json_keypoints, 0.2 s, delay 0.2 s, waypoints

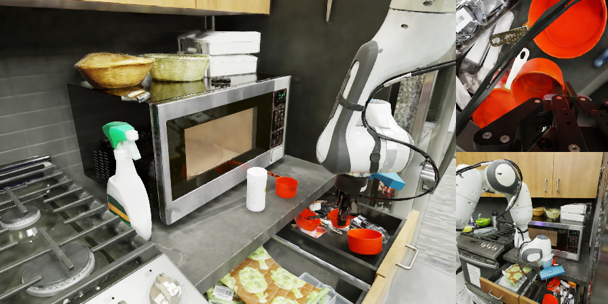R 413 -252 -32, 7 -8 -99, -70 71 -11, 6. Camera 147 451 451, 66 -65 -38, -70 -71 1
{"arm": {"points": [404.1, -242.2, 86.9, 422.1, -261.6, -30.9, 403.7, -242.9, -33.8]}}

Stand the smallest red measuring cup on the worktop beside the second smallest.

{"arm": {"points": [430.2, -266.3, 217.4, 445.9, -281.9, 99.0, 431.6, -267.8, 97.0]}}
